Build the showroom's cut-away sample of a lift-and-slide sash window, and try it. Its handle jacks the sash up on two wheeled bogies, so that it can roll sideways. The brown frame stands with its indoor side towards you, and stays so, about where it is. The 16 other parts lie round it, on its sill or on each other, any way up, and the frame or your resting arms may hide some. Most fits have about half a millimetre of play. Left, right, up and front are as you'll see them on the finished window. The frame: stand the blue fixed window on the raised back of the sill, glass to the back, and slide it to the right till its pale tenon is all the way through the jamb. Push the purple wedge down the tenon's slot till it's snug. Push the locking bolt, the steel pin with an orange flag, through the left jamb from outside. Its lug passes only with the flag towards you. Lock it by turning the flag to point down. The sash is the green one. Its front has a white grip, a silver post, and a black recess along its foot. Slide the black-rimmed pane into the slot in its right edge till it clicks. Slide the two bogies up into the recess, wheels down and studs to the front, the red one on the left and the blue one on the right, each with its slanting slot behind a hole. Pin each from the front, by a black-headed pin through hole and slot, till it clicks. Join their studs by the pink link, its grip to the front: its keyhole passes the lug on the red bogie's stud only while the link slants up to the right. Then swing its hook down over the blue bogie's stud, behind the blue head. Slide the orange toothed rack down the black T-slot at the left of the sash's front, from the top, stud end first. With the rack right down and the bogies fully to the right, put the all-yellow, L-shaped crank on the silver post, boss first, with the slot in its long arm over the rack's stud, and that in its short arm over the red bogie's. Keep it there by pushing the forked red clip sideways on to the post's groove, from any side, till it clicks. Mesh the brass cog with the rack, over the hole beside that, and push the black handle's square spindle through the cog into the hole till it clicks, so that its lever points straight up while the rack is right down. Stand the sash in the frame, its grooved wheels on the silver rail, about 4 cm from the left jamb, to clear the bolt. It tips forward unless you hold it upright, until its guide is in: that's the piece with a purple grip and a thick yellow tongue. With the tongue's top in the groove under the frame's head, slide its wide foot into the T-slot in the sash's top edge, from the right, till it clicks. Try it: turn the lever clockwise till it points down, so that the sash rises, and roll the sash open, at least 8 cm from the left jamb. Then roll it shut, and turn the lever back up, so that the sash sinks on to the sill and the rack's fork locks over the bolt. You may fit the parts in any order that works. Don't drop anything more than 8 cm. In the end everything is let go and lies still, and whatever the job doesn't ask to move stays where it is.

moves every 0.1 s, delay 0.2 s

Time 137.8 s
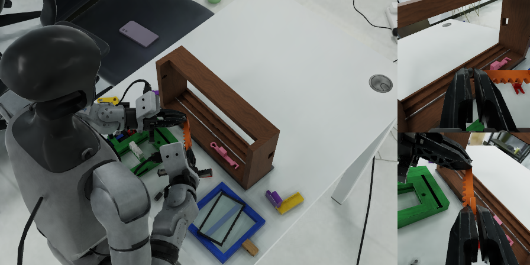C557 R494736397507533594595468505005e475716310 L493733416597518513510517402007e401720416

hold
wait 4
L500500499500501500514
L500499499500501500509
L493498498500500500505
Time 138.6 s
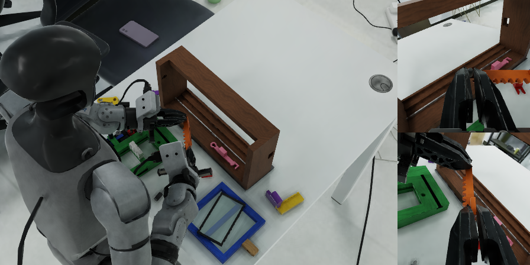C557 R494736397507534594594467505005e475716310 L493733416597518513510517402008e401720416

L487499498
L488499499
L490496500
L491497501
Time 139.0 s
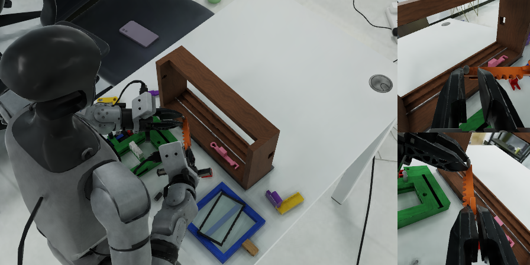C557 R494736397506534594594468505005e475716310 L490733415597519512509517402015e399719416

L490498500
L491498500
L491498500
L492498500
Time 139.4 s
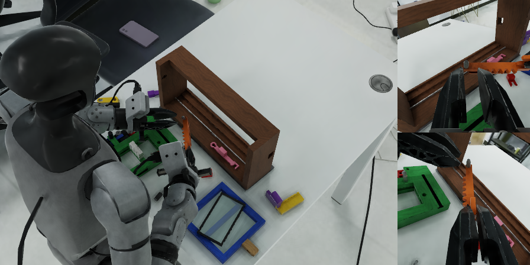C557 R494736397506534594594468505005e475716310 L487732415598519512509517402015e396717415

L492498500
L495499501
L497500501
hold
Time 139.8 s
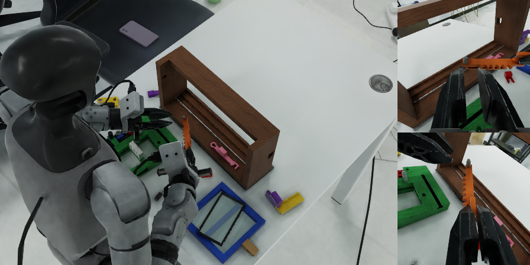C557 R494736397507534594594467505005e475716310 L485732414598518512509517402015e393716415

L499501501
L499501501
L499501501
L499502501
L499502501
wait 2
R502504498497494503496 L485501500498498505485
R504509496495489505496 L470502498495496509485
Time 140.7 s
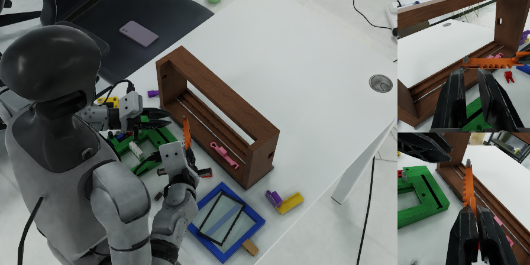C557 R494736397507534594594467505005e475716310 L484731415598518512509516402015e392715415

R504510495495490505496 L474499496494497507500
R504509495494489507496 L476502496493495507500
R503508495492486508496 L472510497491493510500
R504506496494490506496 L478509498493495509500
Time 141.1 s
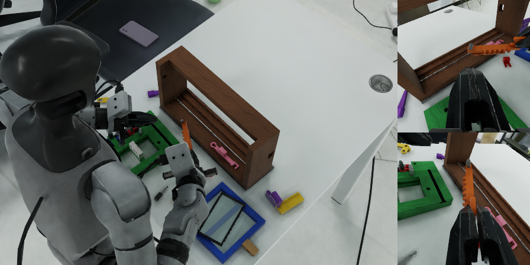C557 R495738397497537593594470515005e479715310 L476733415595528515511515402000e387710415

R503507495493490506496 L480510499493495509500
R503507495492487507496 L476516499491493511500
R506508495491484508496 L473523499489492514500
R506509494490485509496 L478523500490493513500
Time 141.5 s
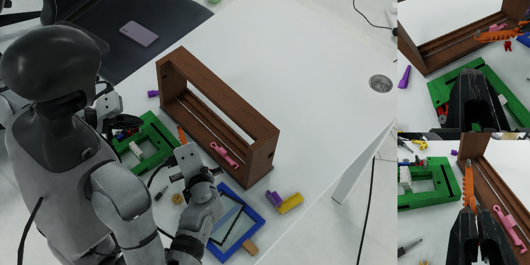C557 R495740396478544587592480534005e486713312 L466737415589542520518509402000e382703414

R506509494491486509496 L485521500492494511500
R505509493491486508496 L489521500493495509500
R506509493492488507496 L495520501495496507500
R507510492493490506496 L498520500495497506500
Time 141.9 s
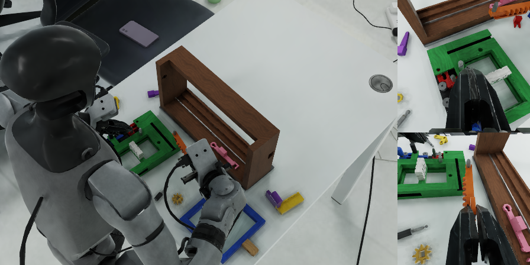C557 R496742395457548576585492553005e494712318 L459744415580556522525503403000e380700414

R506507494495495504496 L499515499496499504500
R505508497498499502496 L497510498497500503500
R503508499 L498505497
R504509500 L499503497
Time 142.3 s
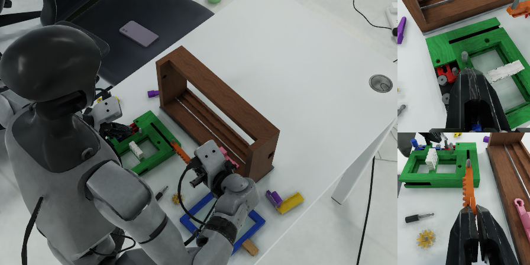C557 R497745393446550567578501562005e497712322 L459749417576561523528502404000e381703414

R505508500 L499503497
R505507500 L499502497
R504506500 L499502498e502497505
R504506500 Le502497505
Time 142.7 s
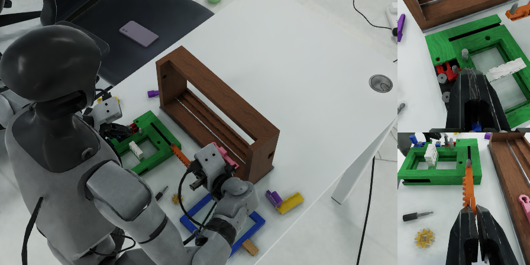C557 R497748393446550568578501562005e496713322 L459750416575562523528501404000e381703414

R504505500
R504504500
R504504500
R504502501
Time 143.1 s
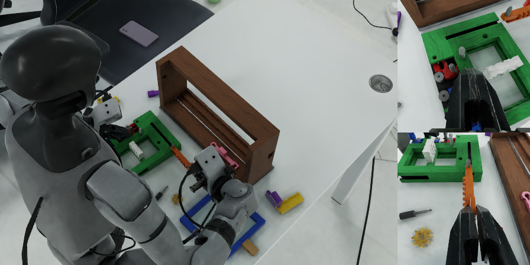C557 R497750393446550568578501562005e496714323 L459750415575562521527500404000e382703415

R504501501
R504500500
R504500500
R504500500
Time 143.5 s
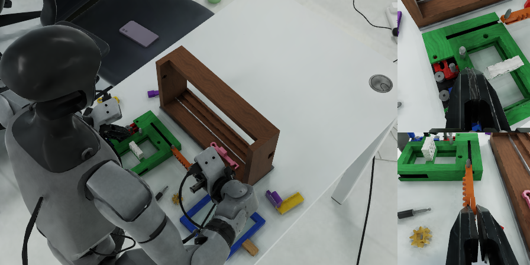C557 R497751393446550568578501562005e496714323 L458750416575562522528500404000e382703415

R504500500
R503499501
R502499501
R502499500
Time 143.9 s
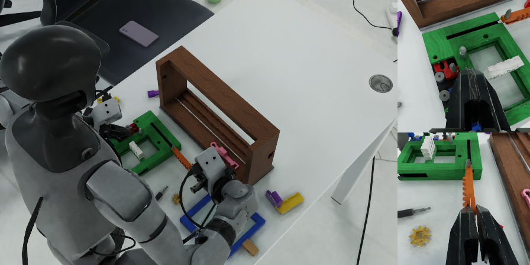C557 R497751393446550568578501562005e496714324 L458750416575562522528500404000e382702415

hold
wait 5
R498501502 L500505500
R497502505 L500510500
R497503504 L500509500
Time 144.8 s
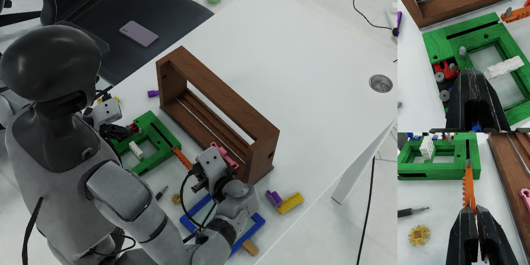C557 R498751393446550568579501562005e496714324 L458751416575562522528500404000e382703415

R497503502 L501507500
R497504499 L501506500
R497503500 L501505500
R497503500 L500503500
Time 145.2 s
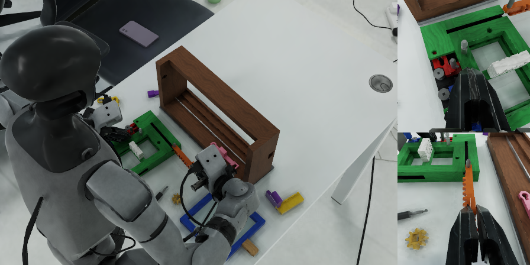C557 R497751394446550568579501562005e496714324 L458754416575563522529500404000e382704414

R497503500 L499504499500500500500
R498502500 L497505498500500502500
L496506498
L495508497499500504500
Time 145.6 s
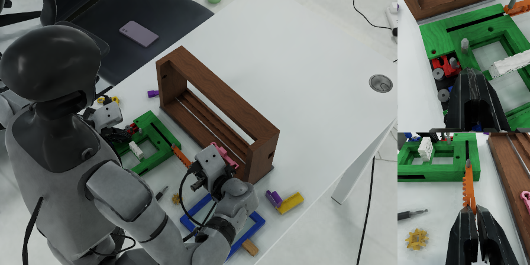C557 R497751394446550568579501562005e496714325 L458754416575562523529500404000e382705414

L494509496499501505500
L492511496499501505500
L491512496499501506500
L491511496499501506500
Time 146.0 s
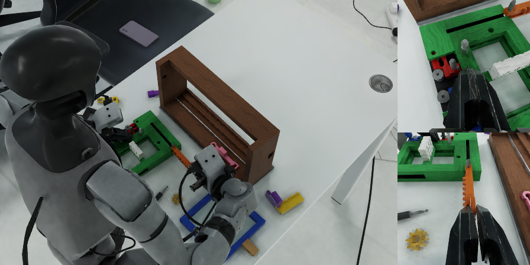C557 R497751394446550568578501562005e496714325 L459754416575562523529500404000e382705414

L491511496499501506500
L491511496499501506500
L492511496499501505500
L492511497499501505500
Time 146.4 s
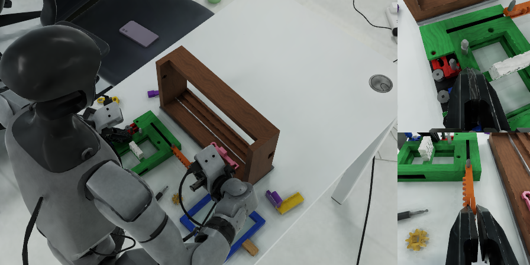C557 R497751394446550568578501562005e496714325 L459754416575562523529500404000e382705414

L492510497499501505500
L491511497499501506500
L491511497499501506500
L491511497499501506500
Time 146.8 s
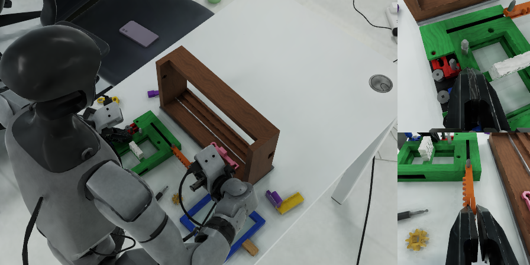C557 R497752394446550567578501562005e496714325 L459754416576561523529500404000e382705414

L491511497499501506500
L491511497499501506500
L491511497499501506500
L491511497499501506500
R500501500499500500496 L491511497499500506500
L491511497499500506500
R499501502 L492511496499501506500
R498500503 L492511496499501505500
R497500504 L492511496499501505500
R496500504 L492511497499501505500
R496500505 L491511496499501506500
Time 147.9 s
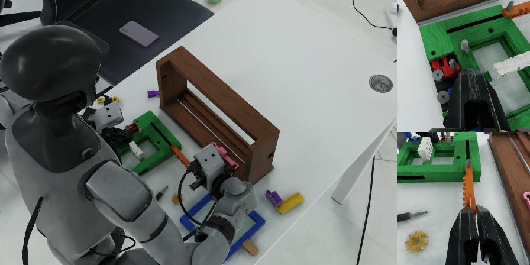C557 R496752394446550567579502562005e496714325 L459754416575561523529500404000e382705414

R496500504 L491511497499500506500
R497500503 L491511497499500506500
R498500501 L491511496499501506500
L492511496499501506500
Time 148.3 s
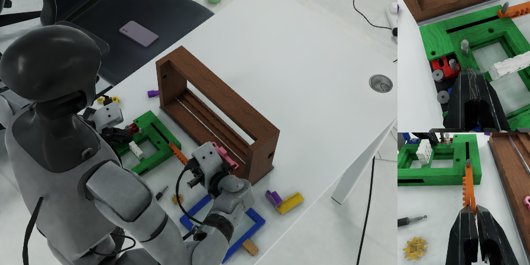C557 R495752396446550568579502562005e496715326 L459754416576561523529500404000e382705414

L492511496499501506500
L491511496499501505500
L491511496499501505500
L491511496499501505500
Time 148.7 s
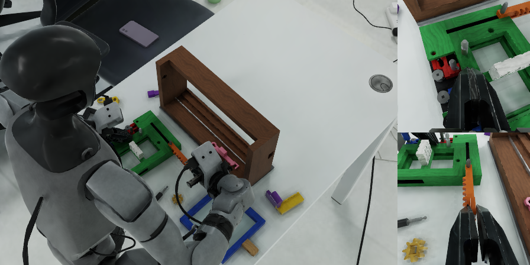C557 R495752396446550568579502562005e496715326 L459754416575561523529501404000e382705414

L491511496499501506500
L492510497499501506500
L492510497499501506500
L492510497499500505500
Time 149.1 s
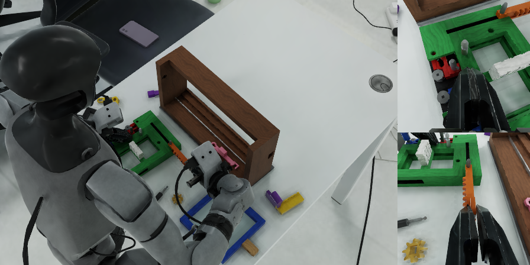C557 R495752396446550568579502562005e496715326 L459754416576561523529501404000e382705414

L492510497498500505500
L492510497498500505500
L492510497498501505500
L492510497499501505500
L492510497499501505500
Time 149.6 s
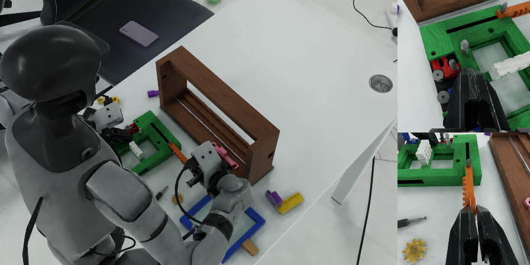C557 R495752396446550568579502562005e496715326 L459754416575562523529501404000e382705414

R497500504 L492510497499500505500
R493499508 L492510497499500505500
R491499511499500499496 L492510497499500505500
R491500511 L492509497499501505500
R494500507 L492509497499501505500
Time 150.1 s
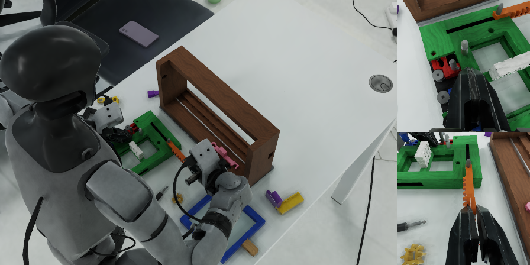C557 R494751398446551567579501562005e496715326 L459754416575562523529501404000e382705414

R495501506 L492510497499501505500
R495500505 L492510497499501505500
R495500506 L492510497499501505500
R495500505 L492510498499500505500
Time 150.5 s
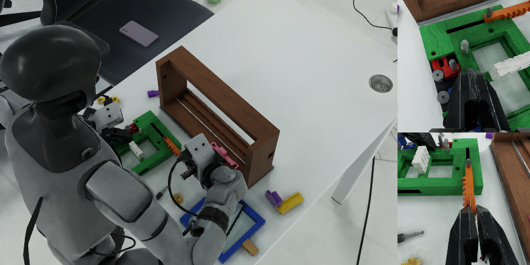C557 R492751401446552567579501562005e496716328 L459754416575562523529501404000e382705414

R496500504 L492510498499500505500
R497500503 L492510498499500505500
R496500504 L492510497499501505500
R495500505 L492510497499501505500
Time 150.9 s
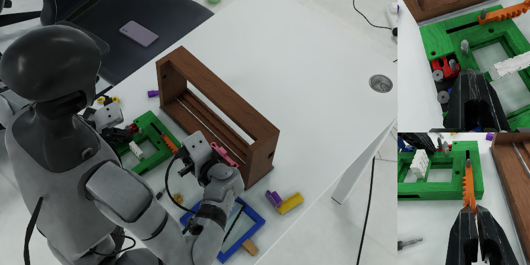C557 R490751402447552567579502562005e496716329 L459754416575562523529501404000e382705414

R497500503 L492509497499501505500
R498500501 L492509498499500505500
L492510497499500505500
L492510497499501505500
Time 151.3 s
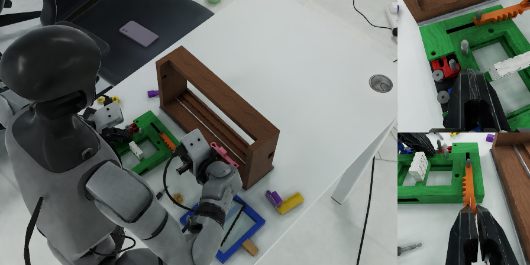C557 R489751404447552567579502562005e495717330 L459754416575562523529501404000e382705414

L492510497499501505500
L492510497499501505500
L492510498499501505500
L492509498499500505500
L492510498499500505500
L492510497499501505500
L492510496499501505500
L492510497499501505500
L492509498499500505500
L492509498499500505500
L492510497499501505500
L492510496499501505500
R495500506500500500507 L492510497499501505500
R491500511 L492510498499500505500
R488500515 L492510498499500505500
R488500514 L492509497499501505500
R492500510 L492510497499501505500
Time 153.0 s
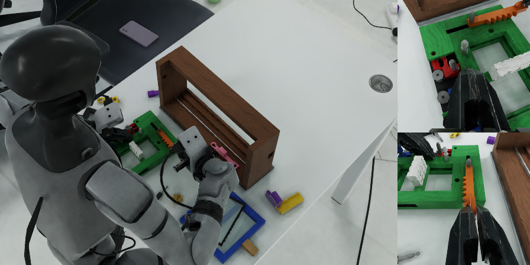C557 R487751406447552567579501562005e495718331 L459754416575561523529501404000e382705414

R494500508 L492510497499501505500
R494500508 L492510497499500505500
R493500508 L492510497499500505500
R494500507 L492509497499501505500
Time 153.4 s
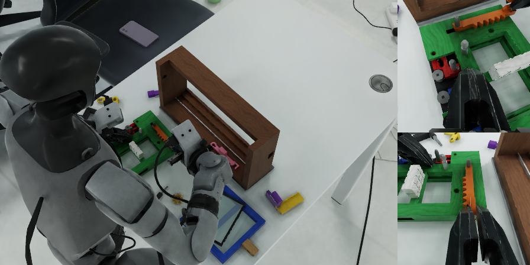C557 R484751410447552567579501562005e494719334 L459754416575561523529501404000e382705414

R496500505 L492510497499501505500
R497500504 L492510497499501505500
R496500504 L492510498499500505500
R496500505 L492509498499500505500
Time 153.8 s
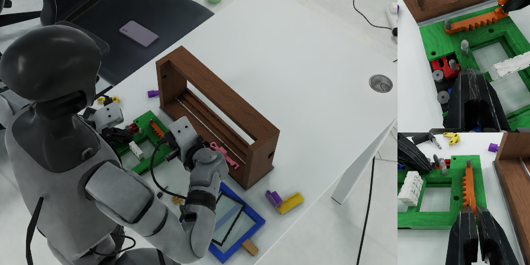C557 R483751412447552567579501561005e494719336 L459754416575561523529501404000e382705414

R496500505 L492509497499501505500
R497500504 L492510497499501505500
R498500502 L492510497499501505500
L491510497499500505500
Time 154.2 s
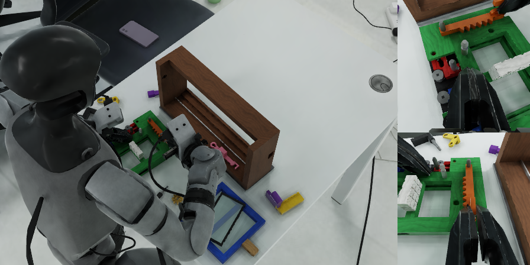C557 R482751413447552567579501561005e494719337 L459754416575561523529501404000e382705414

L492510497499500505500
L492510497499501505500
L492510497499501505500
L492509497499501505500
L492509498499501505500
L492510498499501505500
L491510497499500505500
L492510497499500505500
L492510497499500505500
L492510497499501505500
L492510497499501505500
L492510497499501505500
L492510497499501505500
R501500500500501500514 L497502499500500502500
R501500500501501500511 L501495501500500499500
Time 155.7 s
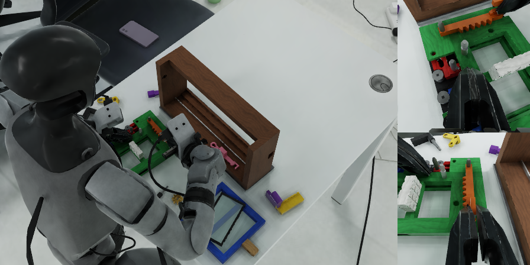C557 R482751414447552567579501562005e494719338 L459754416575561523529501404000e382705414

R505495496501501500506 L501489500
R509492493 L501484500
R509491493 L503481500
R508491494 L504485500500499497500
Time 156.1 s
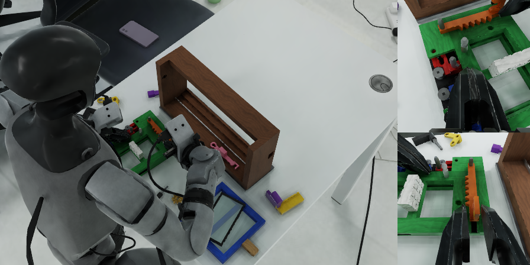C557 R481752413447552566579501562016e494719337 L458754416574563522528501404000e382704414

R507492494 L503491500
R507492495 L503494500
R506493496 L504495501
R506494496 L504495501
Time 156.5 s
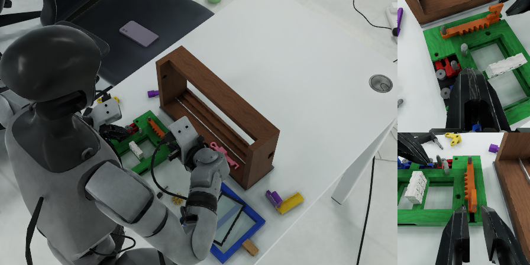C557 R483750410447552567579501562016e495718335 L458751416574563523529501404000e382702415

R506495496 L504495500
R506495496 L503496500
R505494496 L502497501
R504495497 L502498501
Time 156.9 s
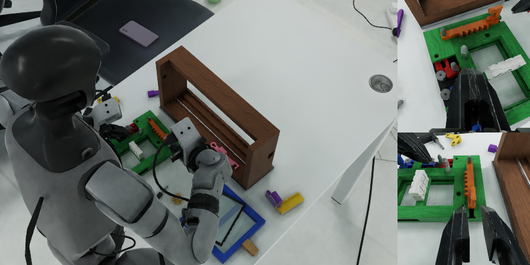C557 R485749409447552567579501562016e495718333 L458750416574563523529500404000e382703415

R503496499
R503497500 Le501497504
R503497500 Le501497504
R503497500
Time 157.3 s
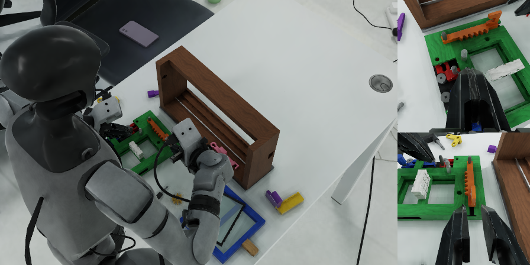C557 R485748408447552567578501562016e495717332 L459750416575562523529500404000e382703415

R503497500 L498502500
R502498500
hold
hold
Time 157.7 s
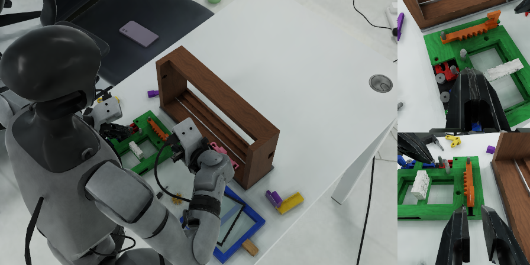C557 R485747408447552567579501561016e496717332 L459750416575562523529500404000e382702416

hold
hold
hold
L498495499500503499534
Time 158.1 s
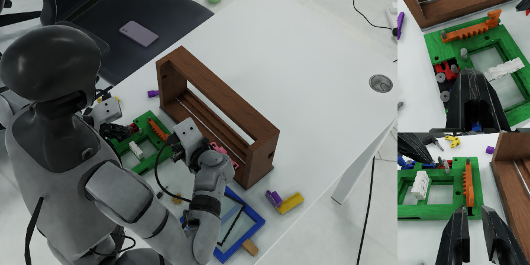C557 R486747408447552567579501561016e496717332 L459750416575562523529500404000e382701416

L494492498500505499534
L495490497500508498523
L499489498500509497505
L501491499500510497500
L500493500500510497500
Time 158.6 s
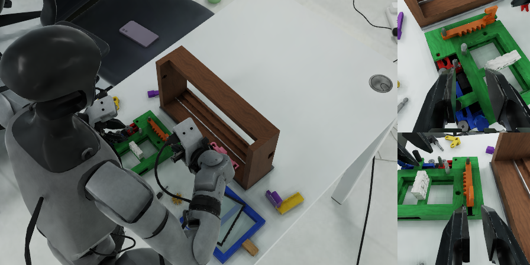C557 R486747408447552567579501561016e496717332 L456748416576562518523500403033e381696418

L500495500500510497500
L500495501500511498500
L500495501501512498500
L499496501500512498500
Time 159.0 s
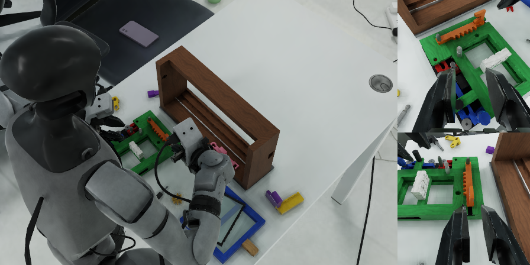C557 R486747408447552567579501561016e496717332 L456746415579561508511499401033e381691420

L500496501500513497500
L500496502500514497500
L500496502501516497500
L500497502501517497500
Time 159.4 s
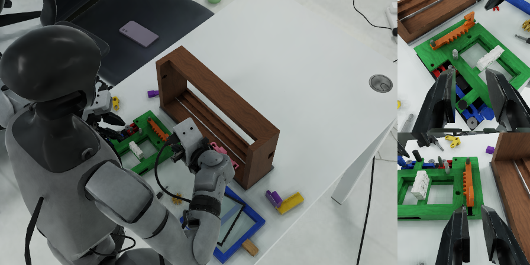C557 R486747408447552567579501561016e496717332 L455745415581559494495497400033e382687421

L500497502501518497500
L499498502501518498500
L500499502501519498500
L500500502500520498500
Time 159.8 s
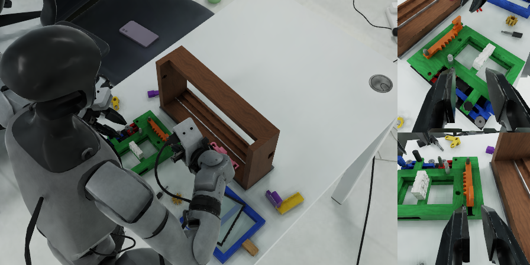C557 R486747408447552567579501561016e496717332 L455744415579556477474497403033e383686422

L499502502500520498500
L498503501500519499500
L498504501500518499500
L499504501500518499500
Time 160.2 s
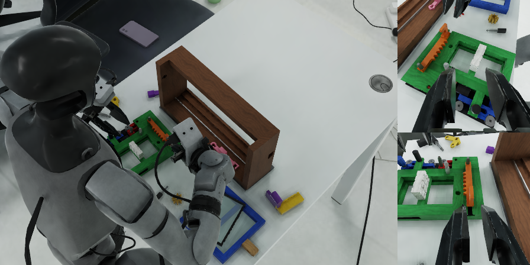C557 R486747408447552567579501561016e496717332 L456743414574553458451498413033e385691423

L500505501501516499500
L500505501501515499500
L500505501501513499500
L501505501500512499500
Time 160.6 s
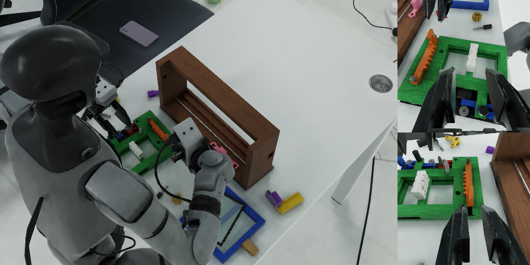C557 R486747408447552567579501561016e496717332 L457745413564551442433499426033e389698425

L502505500500509500500
L503506500501506500500
L503506500501504500500
L503504501
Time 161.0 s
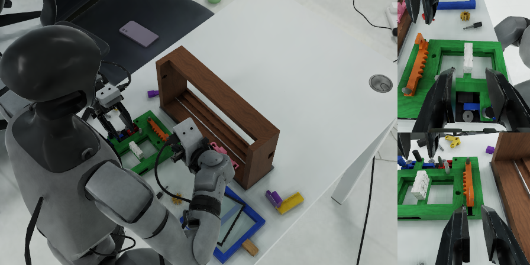C557 R486747408447552567579501561016e496717332 L457747412555550433423500436033e393703425

L502501502
L502499503
L503498504
L503497504
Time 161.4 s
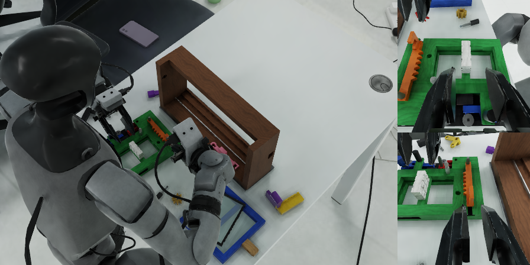C557 R486747408447552567579501561016e496717332 L457748411553550431421499439033e394704425

L503497504
L502498503
L501498503
L501499502
